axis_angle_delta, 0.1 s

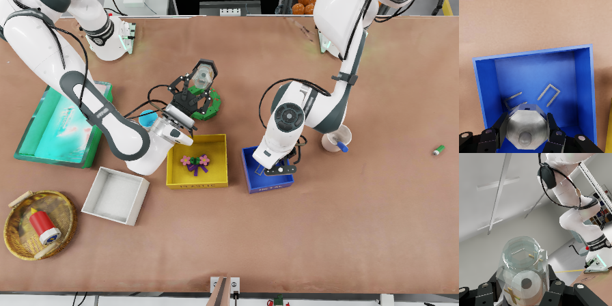R 361 -62 307, -80 56 22, 40 77 -49, 55. L 567 168 105, 0 1 -100, 6 -100 -1, 51. Camera 860 33 1039, -32 -1 -95, 0 100 -1

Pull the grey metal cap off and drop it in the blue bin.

right position: 0.2 -2.9 2.7; rotation: 0.36 0.86 0.36 15.4; gripper: 1.5
left position: 1.4 -0.8 -3.4; rotation: -0.23 0.07 -0.97 2.0; gripper: 8.9
